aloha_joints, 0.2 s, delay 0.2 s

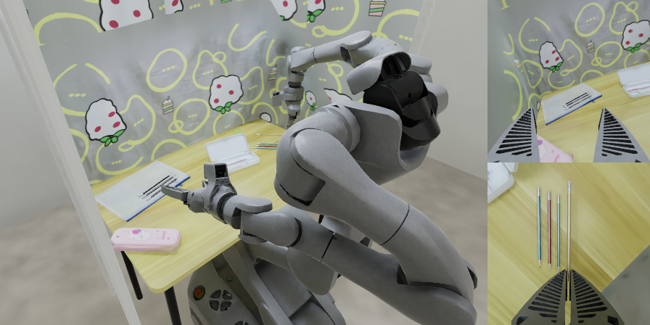R joints 15 -47 -125 -61 45 -48 58, 569 -431 53, 0 0 -100, 72 -69 0, 5. L joints 154 -18 -3 -168 27 19 -28, 370 254 204, 94 -2 -34, -12 -95 -28, 119. Camera -276 568 765, 63 -53 -56, -64 -77 0
[2.680, -0.314, -0.055, -2.938, 0.477, 0.335, -0.491, 0.99, 0.262, -0.817, -2.173, -1.070, 0.784, -0.838, 1.010, 0.04]

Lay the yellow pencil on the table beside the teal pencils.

[2.680, -0.314, -0.055, -2.938, 0.477, 0.335, -0.491, 0.99, 0.172, -0.792, -2.147, -1.005, 0.804, -0.790, 0.968, 0.01]
